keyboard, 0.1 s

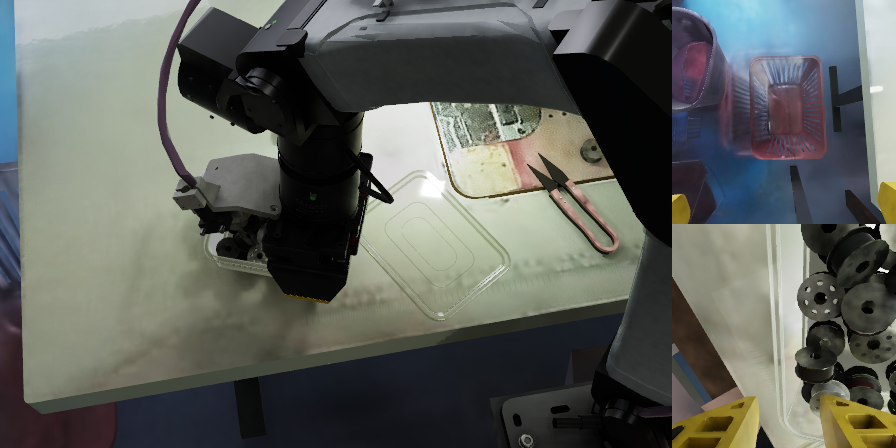R -16 672 275, -3 97 -23, 18 23 96, 32. L -469 411 302, -7 90 43, 99 0 16, 94. Camera 717, 0 91 42, 100 0 0

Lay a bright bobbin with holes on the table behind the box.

R> r2
